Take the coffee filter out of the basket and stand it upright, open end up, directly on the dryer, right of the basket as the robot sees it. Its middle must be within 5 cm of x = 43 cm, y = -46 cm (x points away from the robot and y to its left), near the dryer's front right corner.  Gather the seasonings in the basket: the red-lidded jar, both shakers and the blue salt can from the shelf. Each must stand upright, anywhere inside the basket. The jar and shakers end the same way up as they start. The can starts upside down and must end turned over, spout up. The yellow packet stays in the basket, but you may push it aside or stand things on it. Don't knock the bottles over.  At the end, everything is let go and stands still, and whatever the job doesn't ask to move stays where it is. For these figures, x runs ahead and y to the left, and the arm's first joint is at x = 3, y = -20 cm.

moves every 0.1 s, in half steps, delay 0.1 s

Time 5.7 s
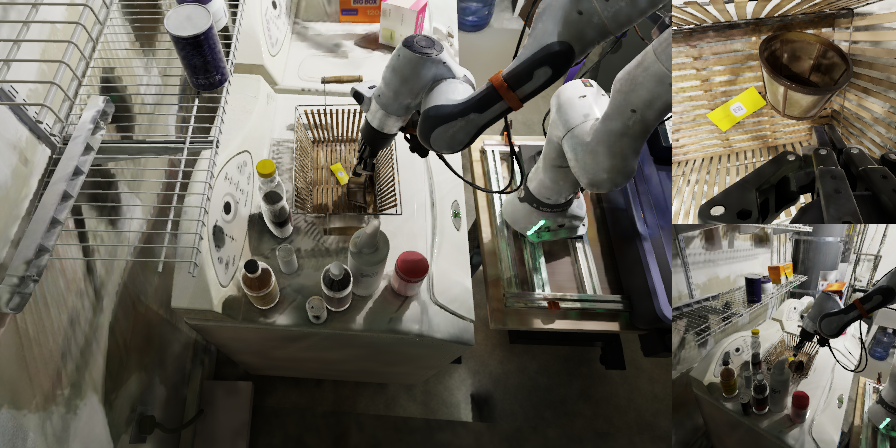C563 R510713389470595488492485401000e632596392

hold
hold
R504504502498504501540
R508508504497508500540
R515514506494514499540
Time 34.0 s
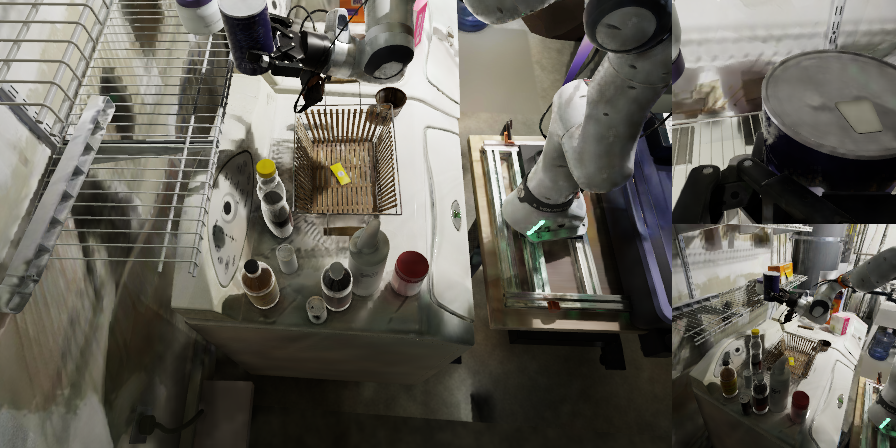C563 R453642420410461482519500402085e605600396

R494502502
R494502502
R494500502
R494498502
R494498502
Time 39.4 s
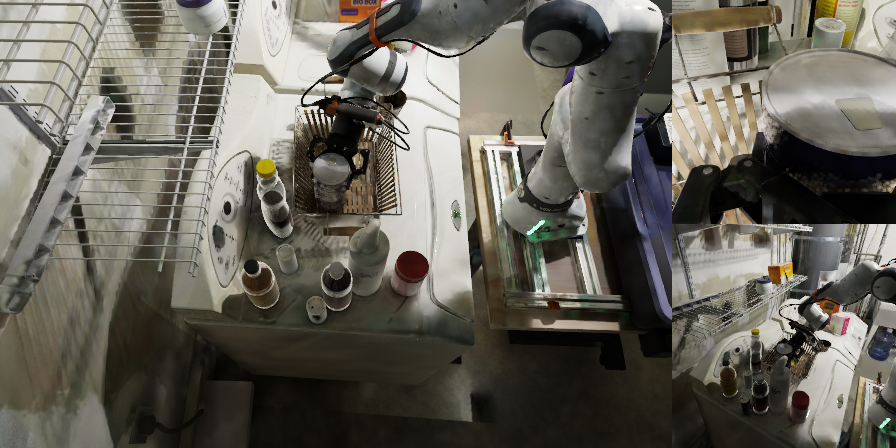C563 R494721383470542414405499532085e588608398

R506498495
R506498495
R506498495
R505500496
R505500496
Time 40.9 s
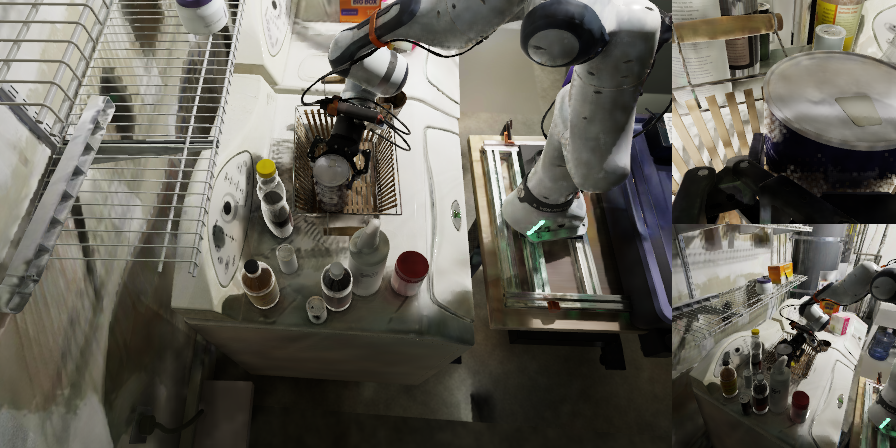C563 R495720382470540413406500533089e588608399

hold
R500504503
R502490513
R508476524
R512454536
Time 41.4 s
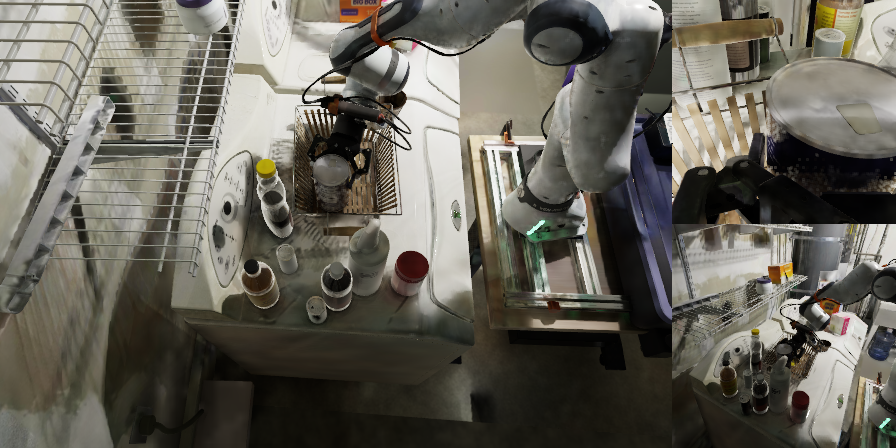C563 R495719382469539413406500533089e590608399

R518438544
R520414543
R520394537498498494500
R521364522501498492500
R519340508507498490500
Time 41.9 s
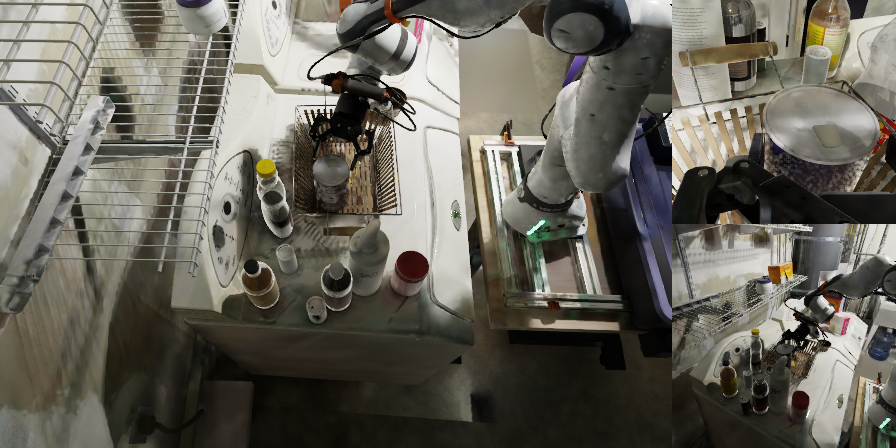C563 R496707389468541414406497533089e598604400

R516336465530498483486
R516340428550496477486
R509362386572498473489
R501376359584498472500
R480398350590500473500
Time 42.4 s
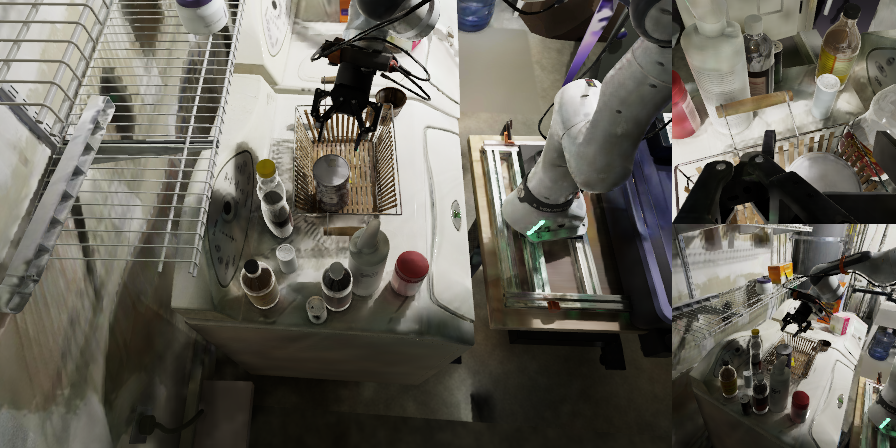C563 R500680380477563426404499529075e620597396

R457416357590502473500
R412448373582504476500
R372474386575504476500
R341518405560504477500
R320554417551506474500
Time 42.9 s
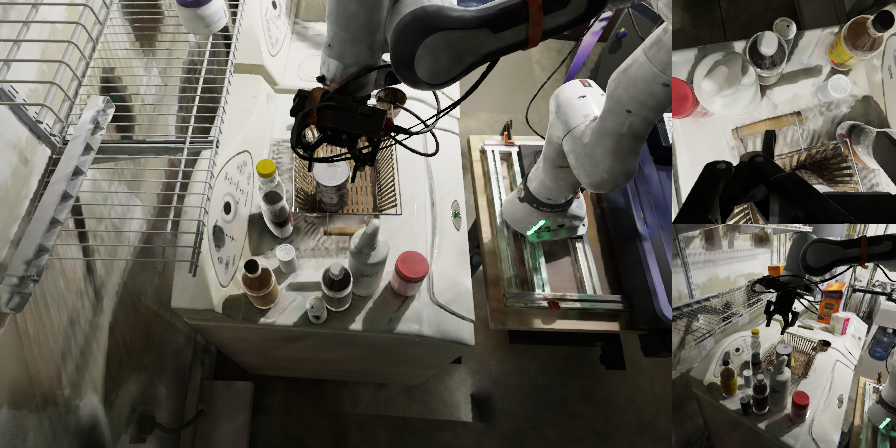C563 R495663352487594470404495526075e623597388

R336608441538506477500
R360648457528506481500
R405668477518506487500
R439668488510504490500
R464630495506504495500
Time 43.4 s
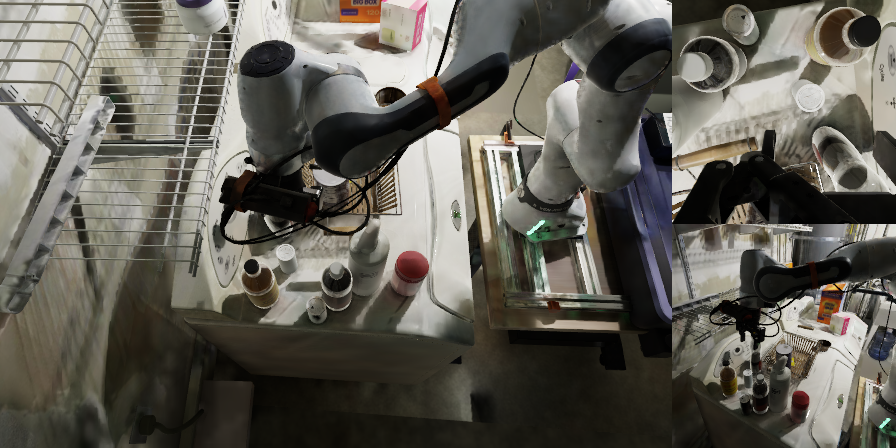C563 R473687342497599490403499526075e592606381

R479596498503504498500
R488556501
R493530500
R494514502
R494510502
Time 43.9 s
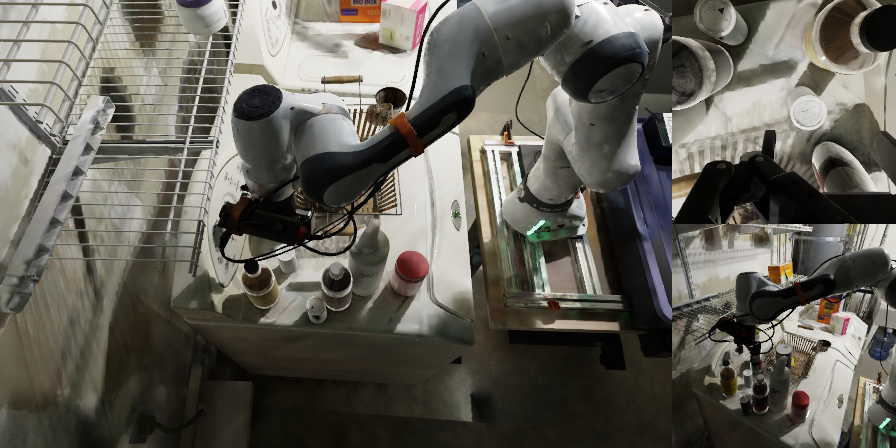C563 R471698341498599490403500526075e586609380

R494512502
R494512502
R494512502
R496510501
R496510501
R496506498
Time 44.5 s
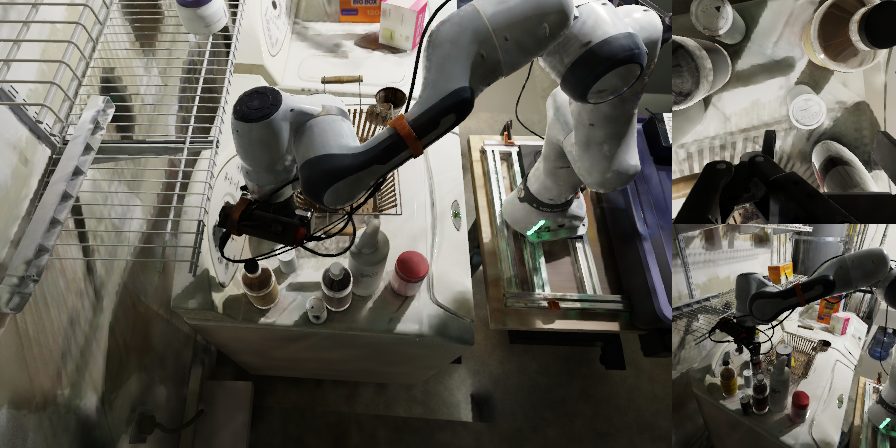C563 R471699342498600491404500527075e586609380

R496502498
hold
R497496500
R497496500
R498496501
R498496501
hold
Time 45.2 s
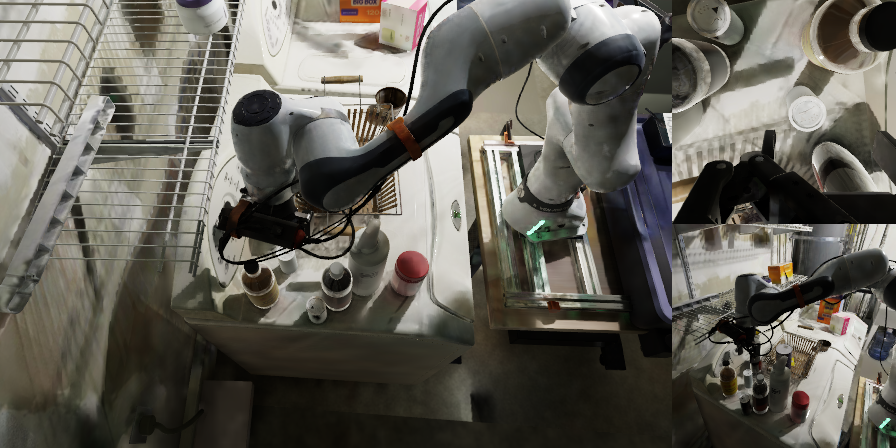C563 R470700341497600491404500528075e585610380

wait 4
R502516499
R499534498
R499562498
R498584497
R499598498
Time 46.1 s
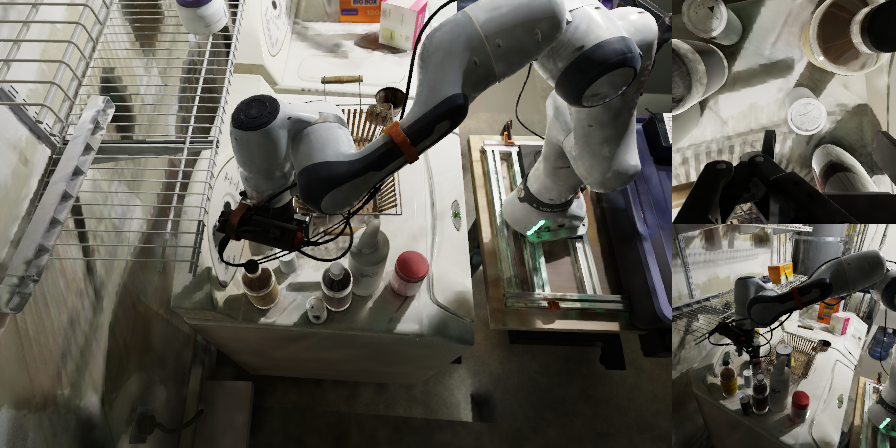C563 R470703341498600491404500528075e584611379

R503602500
R504590502
R505578504
R505560504
R505546504
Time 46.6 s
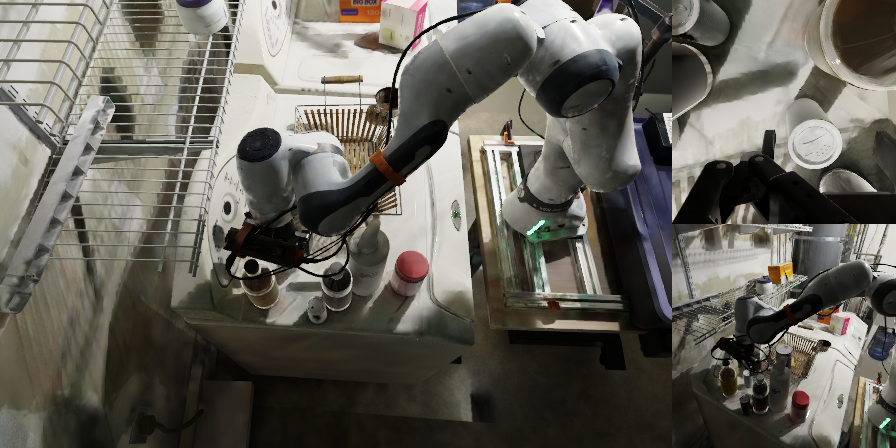C563 R469721341499600491404501528075e579615378

R508532504
R508524504
R508516504
R508510504
R508506504
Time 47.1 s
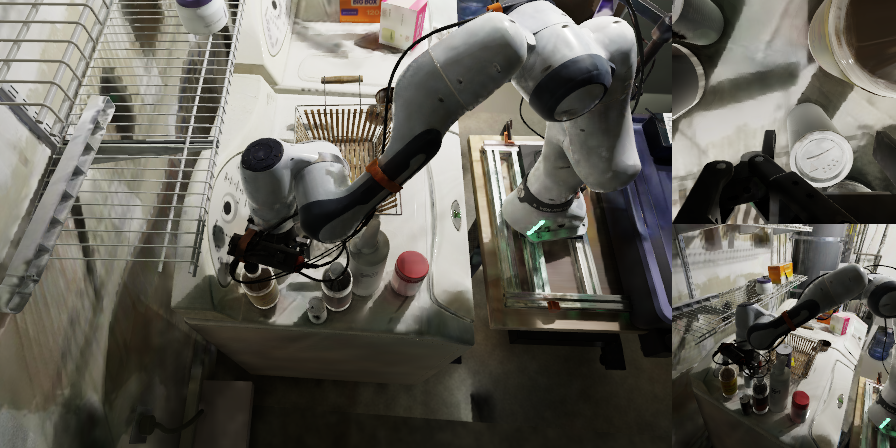C563 R469726341499600491404501528075e577616378

R508504504
R508504504501498502460
R509504506501498502460
R509504506501498502460
R508500504501498502460
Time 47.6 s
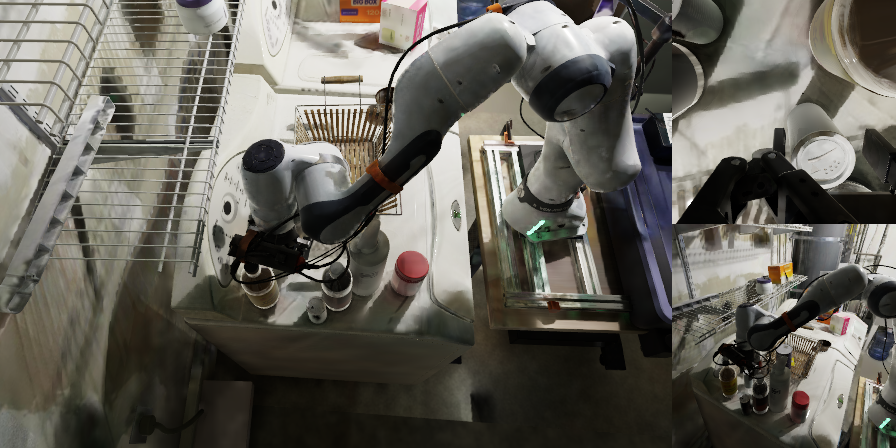C563 R469727341498600492404501528052e577616378

R507496502501498502460
R505492504500498500460
R507476502500500500460
R505458504500500500460
R507424502500500500460
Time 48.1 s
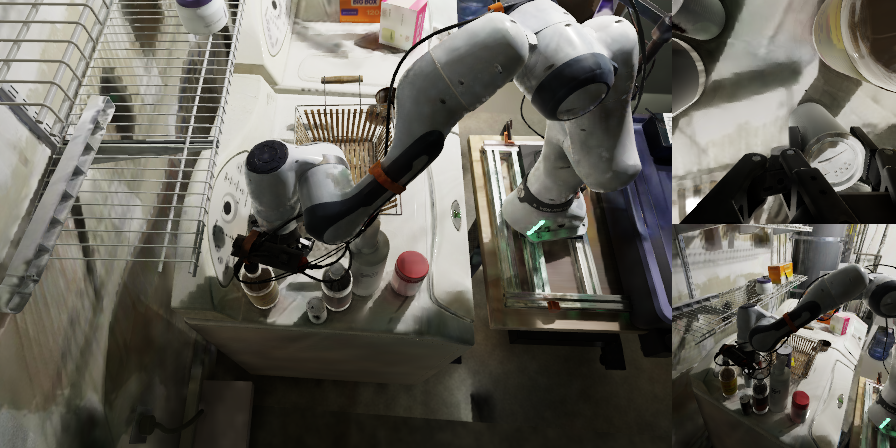C563 R470726341497600492404499528041e579615378

R508398501
R510392500
R506396498
R502430496
R499462496
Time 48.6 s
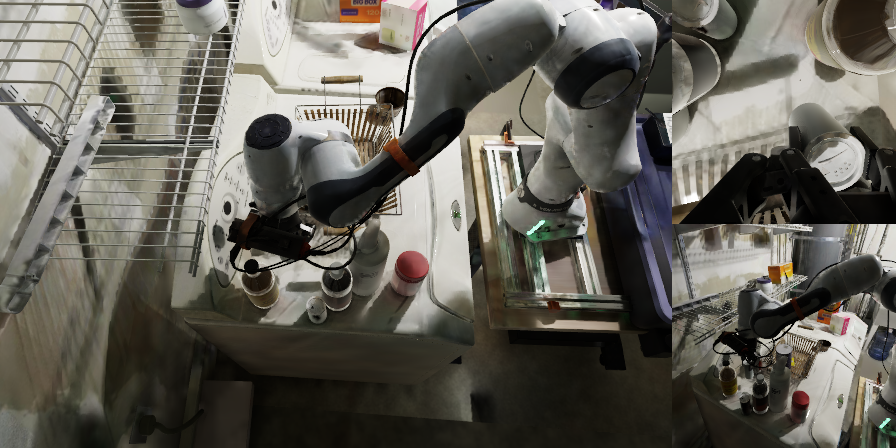C563 R471710342496600492404498527041e584611379

R496488495
R494500495
R494500495
R492500493
R491500492
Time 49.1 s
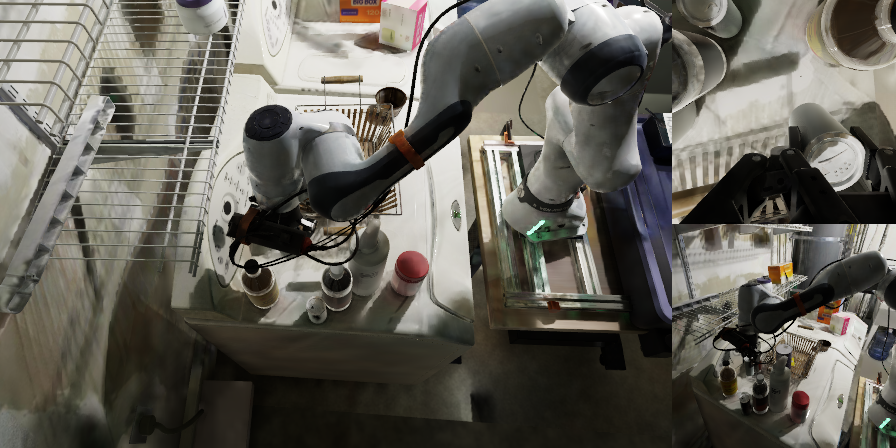C563 R472707342497600493404499527041e586610379

R490500493
R491502494
R495502496
hold
hold
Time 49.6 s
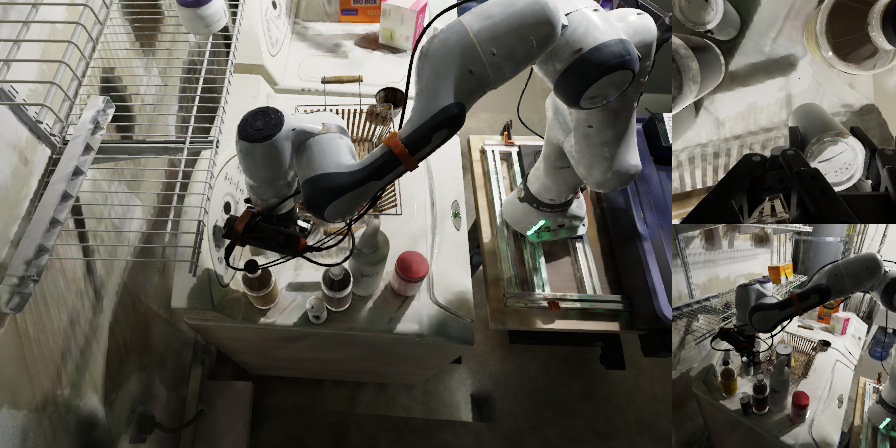C563 R471707342498600493404500527041e584611379

R503498498
R503498498
R503498498
R504498499
R503498500
R503498500
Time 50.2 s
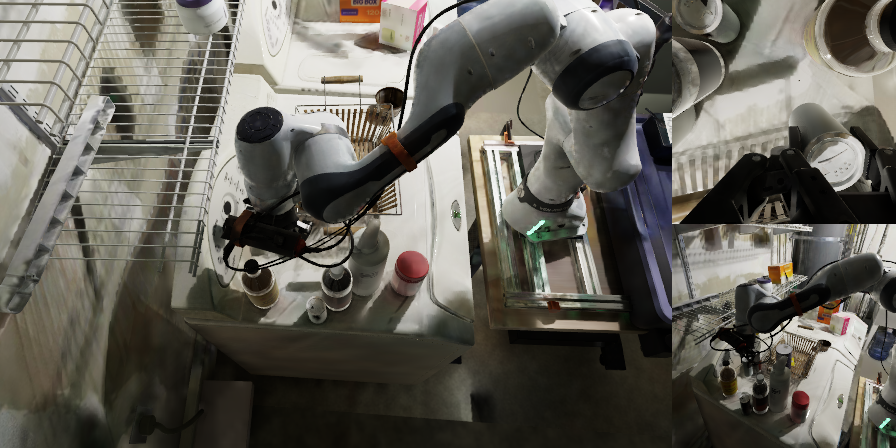C563 R470707341498600492404500528041e584611379

R503498500
R503498500
R503498500
R503498500
R503498500
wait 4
R504502502
R504502502
R504480502
R504456502
R501408502
R498366501
R500332500
R501316502
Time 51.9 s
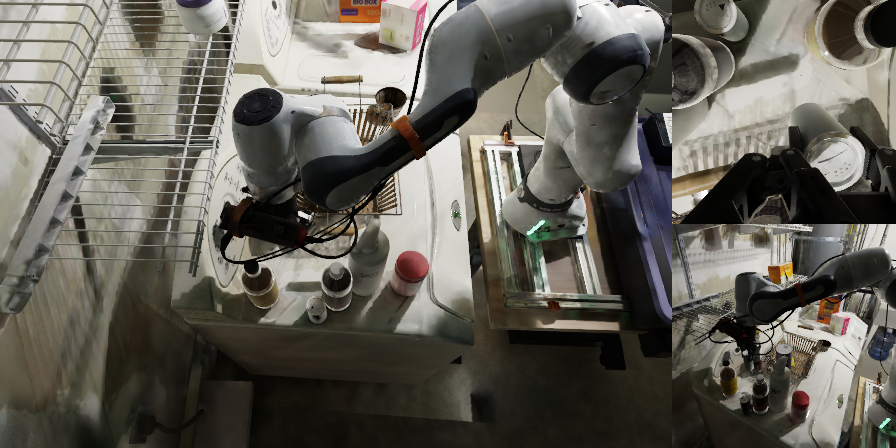C563 R472692342498600493404500528041e589608380

R534334512498506501490
R564358522498510501490
R607412539500514500490
R640452553500516500490
R661488577500520500490
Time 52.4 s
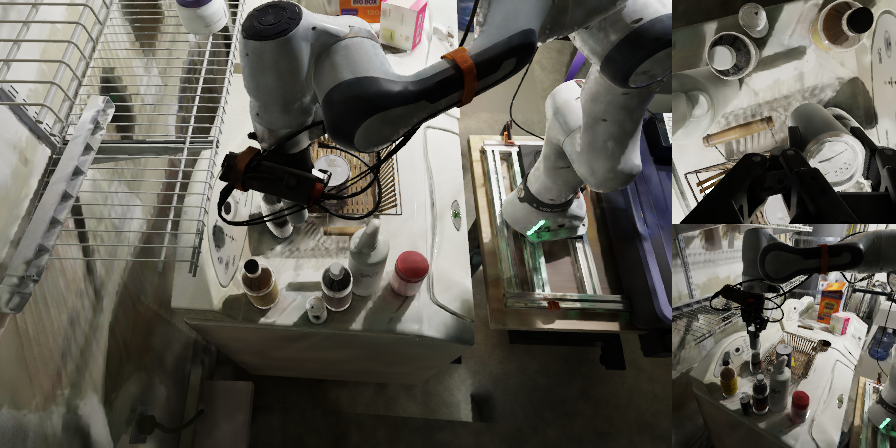C563 R484665345497600492405500533041e603602383

R669506595500522500490
R649512625500524503490
R628514647499524506490
R589514665499524508490
R558514677499522508490
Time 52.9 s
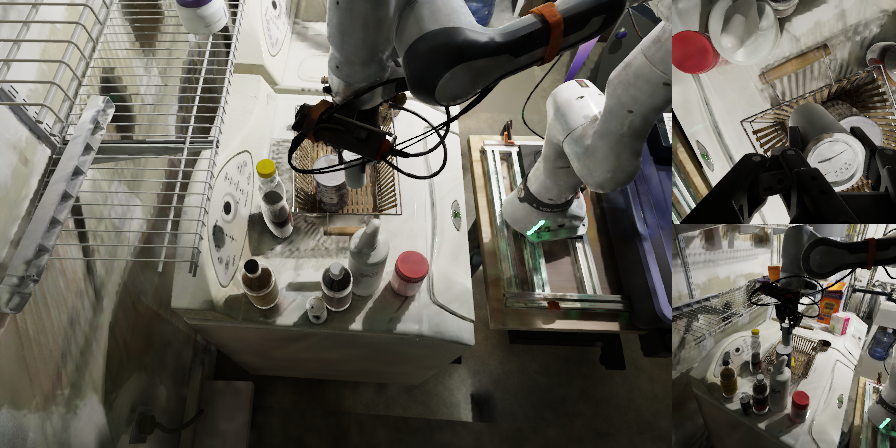C563 R509664364500600493411503545041e627596389

R532534669499518508490
R515552659502514509490
R503584620505508506490
R496606588506502505490
R491622552508498504490
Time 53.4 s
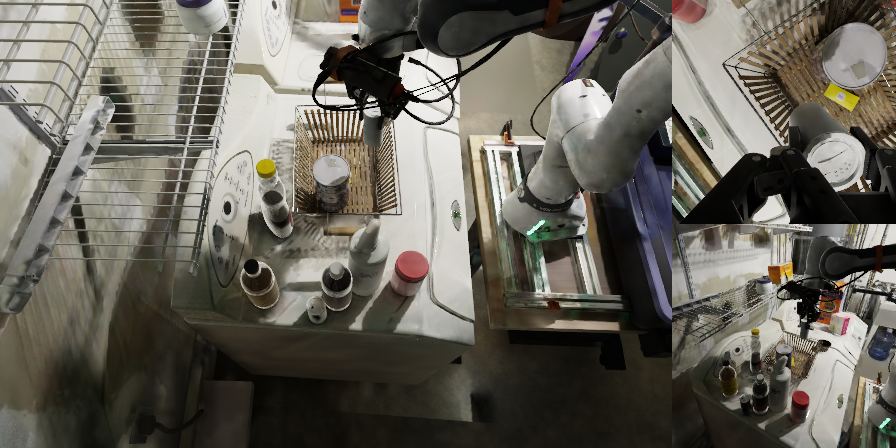C563 R518674393497599489418504558041e639597392

R488628531509496506490
R484630522509494506490
R483632520509494506490
R483630520508492504490
R483630520508492504490
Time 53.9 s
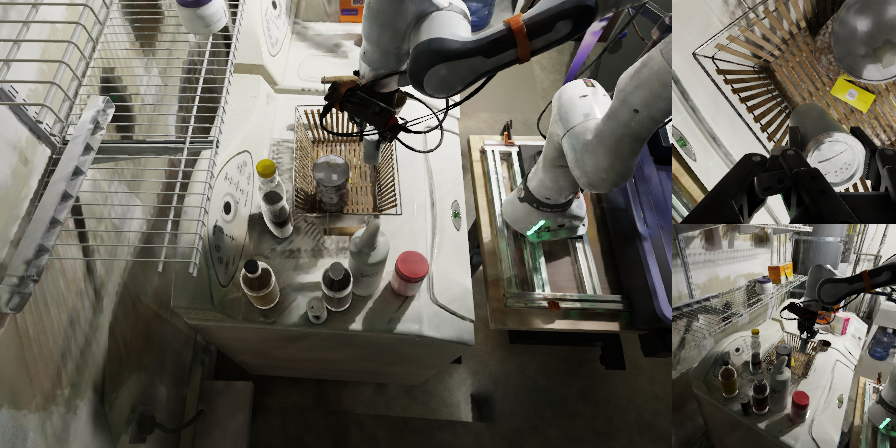C563 R518695395497599490419503558041e636597392

R482628519506492505490
R480626517505494504490
R479608516504494505490
R480588513504494505490
R477562512502494506490
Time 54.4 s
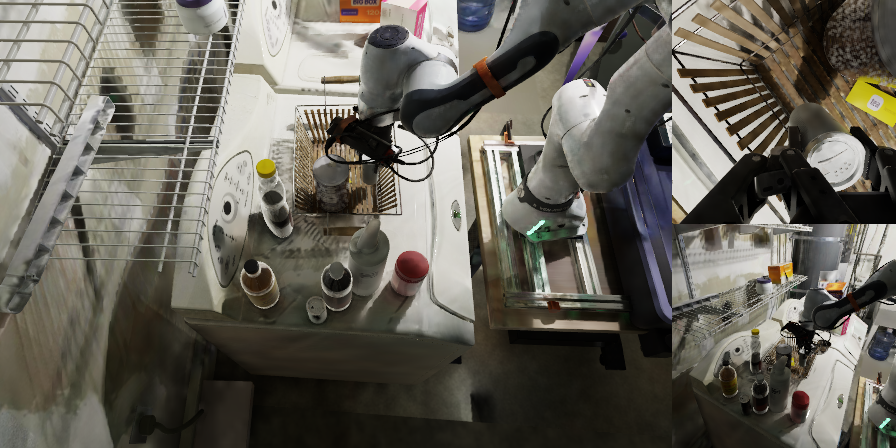C563 R519718396497600492419502558041e626596392

R478544511501494504490
R478524511501494504490
R478510511502492506490
R478504511502492506490
R480502510502494506490
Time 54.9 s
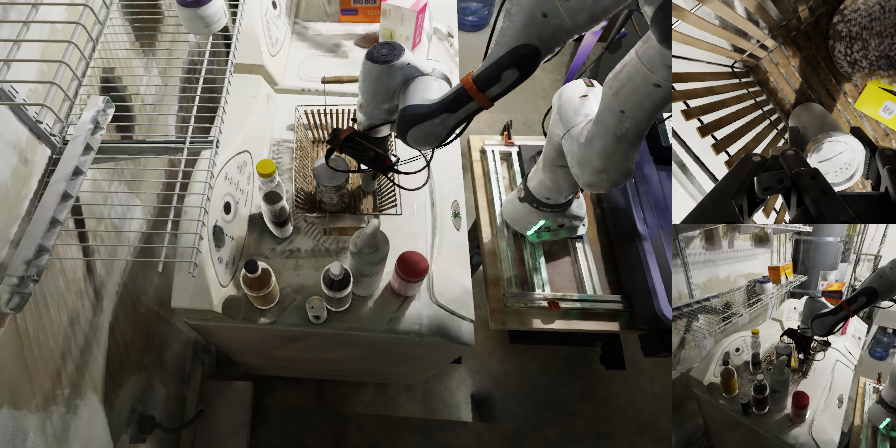C563 R518725396497600492419502558041e621597392

R480502510502494506490
R480502510502494506490
R484502509501494504490
R489502506
R493502500
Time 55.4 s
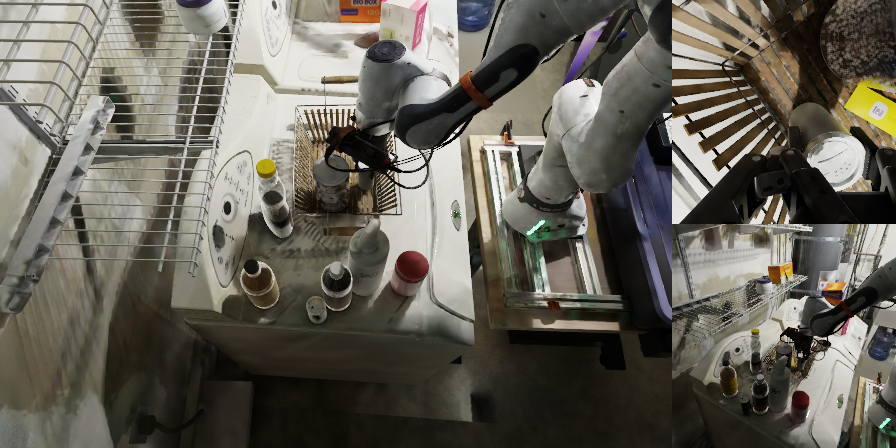C563 R517725397495600493418500557041e620597392

R493500498
R495498496
R495496496
R497496500
hold
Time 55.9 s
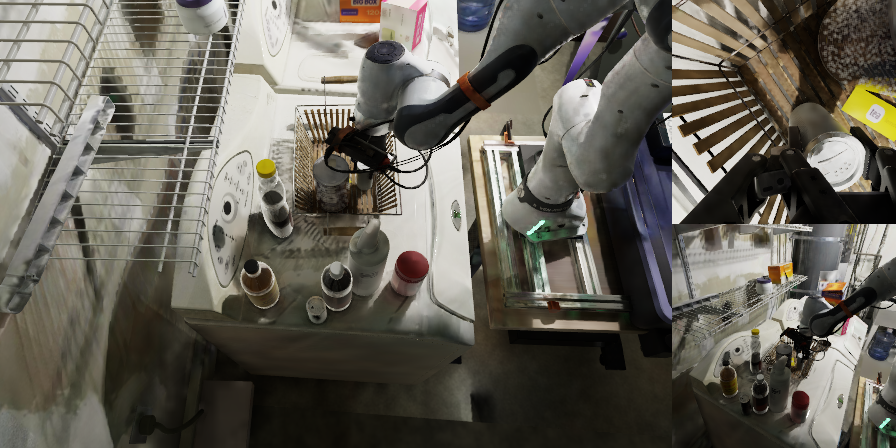C563 R516725397494600493417499556041e620597392

hold
hold
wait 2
R502500499500500497520
R502500499500500497520
R502476499500500497520
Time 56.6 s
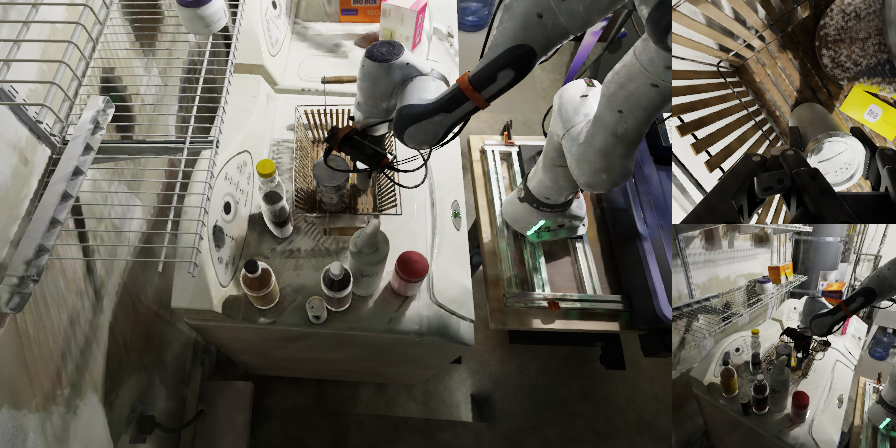C563 R516725397494600493417499556045e620597392

R502454499502500499512
R503406500
R506364501
R511326504
R515306506
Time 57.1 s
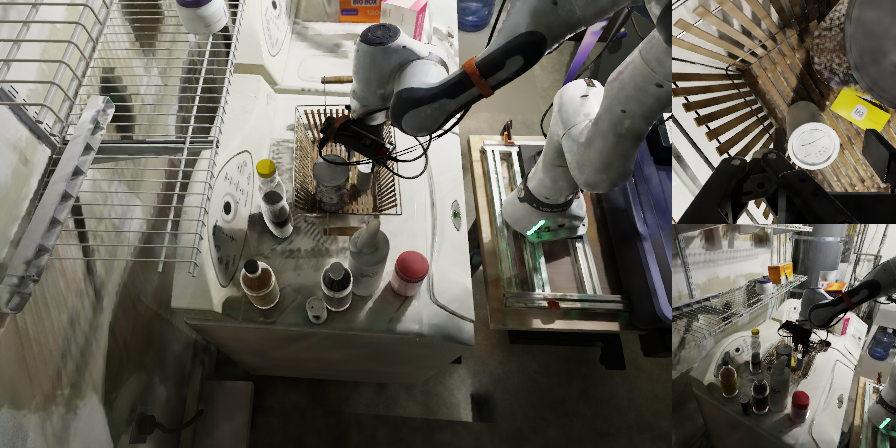C563 R514710396496599491416501554062e626597392

R513302508506504501500
R513304508506506501500
R488326487509506498500
R462348469514508495500
R422400436517508490500
